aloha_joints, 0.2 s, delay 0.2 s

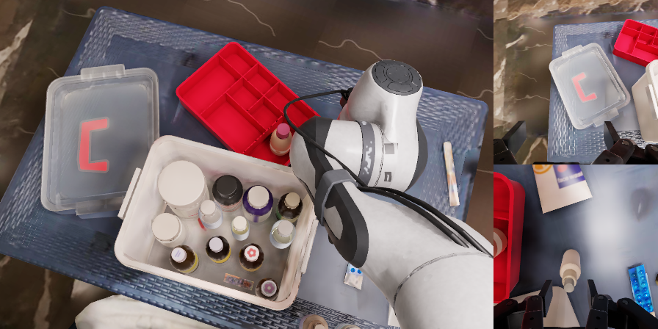R joints 8 29 8 -103 1 125 29, 594 -173 101, -14 4 -99, -27 -96 0, 43. L joints 4 -65 6 -161 2 126 9, 351 401 397, 50 -1 -86, -3 -100 -1, 88. Camera 297 -89 999, 29 9 -95, 31 -95 0
[0.070, -1.132, 0.112, -2.812, 0.032, 2.201, 0.150, 1.00, 0.133, 0.510, 0.144, -1.796, 0.016, 2.176, 0.510, 0.49]

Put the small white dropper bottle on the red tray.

[0.070, -1.132, 0.112, -2.812, 0.032, 2.201, 0.150, 1.00, 0.138, 0.544, 0.143, -1.801, 0.007, 2.213, 0.511, 0.49]
